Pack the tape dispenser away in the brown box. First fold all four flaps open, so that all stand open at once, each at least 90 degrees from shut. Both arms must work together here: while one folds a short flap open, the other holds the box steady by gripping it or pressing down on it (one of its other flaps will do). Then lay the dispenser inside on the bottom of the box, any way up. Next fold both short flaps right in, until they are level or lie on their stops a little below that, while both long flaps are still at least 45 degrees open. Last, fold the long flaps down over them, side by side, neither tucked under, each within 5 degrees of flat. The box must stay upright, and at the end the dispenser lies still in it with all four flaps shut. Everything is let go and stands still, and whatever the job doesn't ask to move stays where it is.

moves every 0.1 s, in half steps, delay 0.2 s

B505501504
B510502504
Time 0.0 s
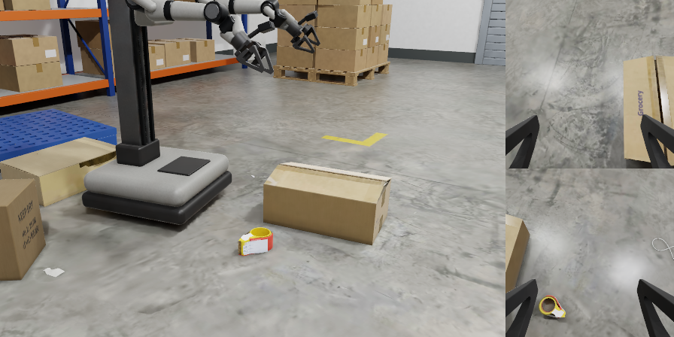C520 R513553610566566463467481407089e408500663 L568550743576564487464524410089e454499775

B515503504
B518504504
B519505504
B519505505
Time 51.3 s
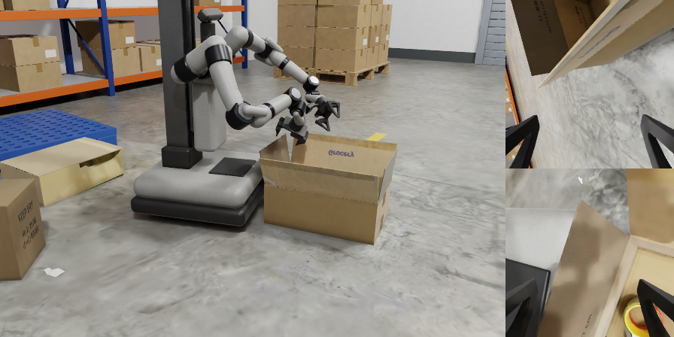C520 R536647731469574559590543494089e490597646 L595634759534560428465580549089e515555811

R527526478496502499500
R557508460493506492500
R574504447490510488500
R578512440487514485500
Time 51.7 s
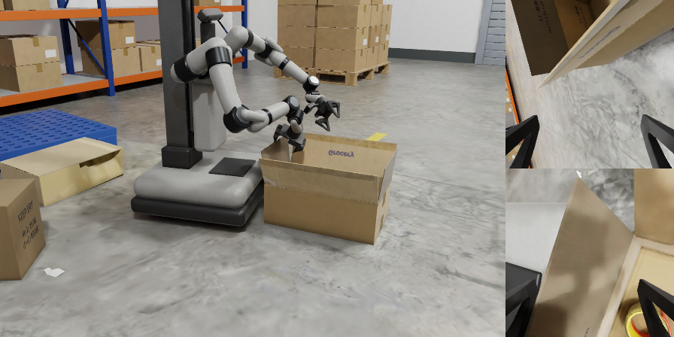C520 R540652729472576559591541491090e489599647 L595634759534560428465580549089e515555811

R581520437484516482500
R577534436484522473500
R573544435483526470500
R553564441485524471500
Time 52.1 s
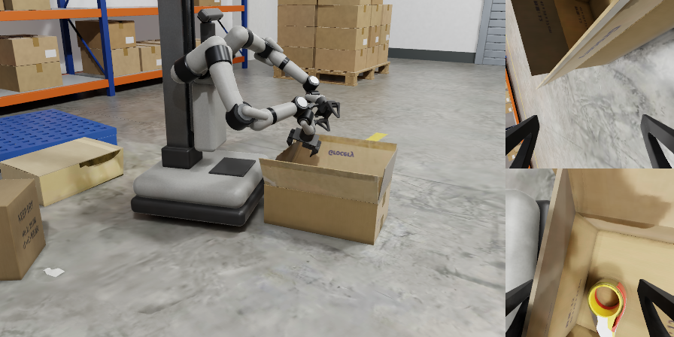C520 R558656716491585553594525476090e489598646 L595634759534560428465580549089e515555811

R541578446488522472500
R519586459492518479500
R505582476497512488500
R497562490
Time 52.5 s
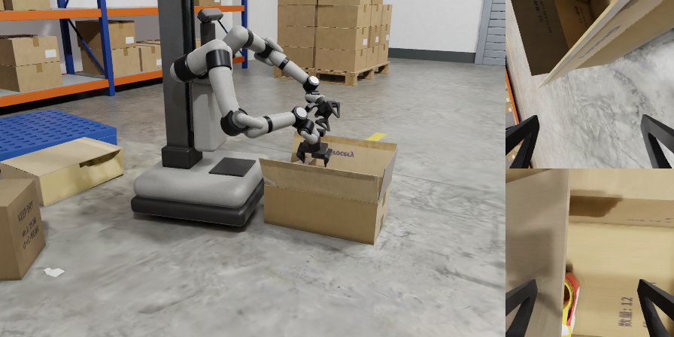C520 R569668706518588544592501460090e485604647 L595634759534560428465580549089e515555811

R498544494
R501522504
R504514505
R501510502
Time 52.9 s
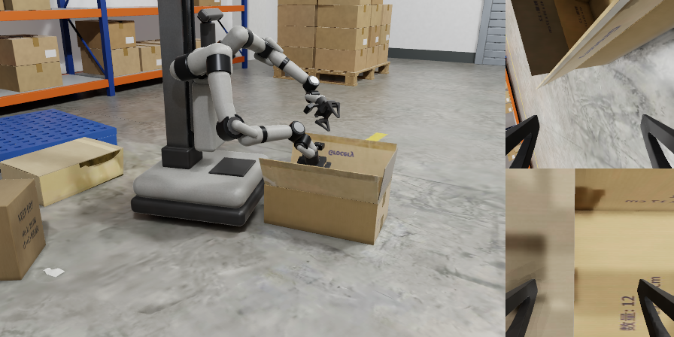C520 R568678704520588543591500458090e482608649 L595634759534560428465580549089e515555811

R498508501
R498508499
R498508499
R498508499
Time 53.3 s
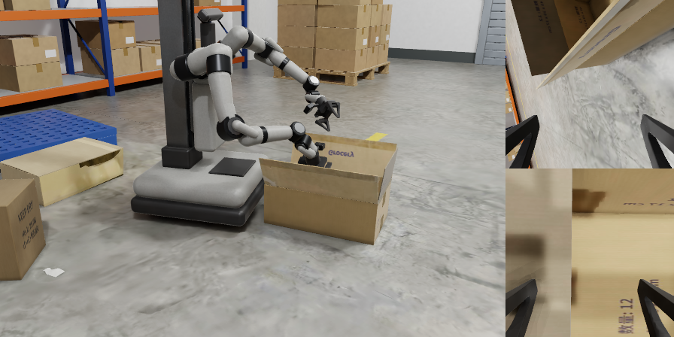C520 R569678704520588544591500458090e482607649 L595634759534560428465580549089e515555811

R496508499
R498508499
R498508499
R498492499
R496476499
R503456497
R508448491500500500500
R538448466500506492500
R564450442500510485500
R582448418494514481500
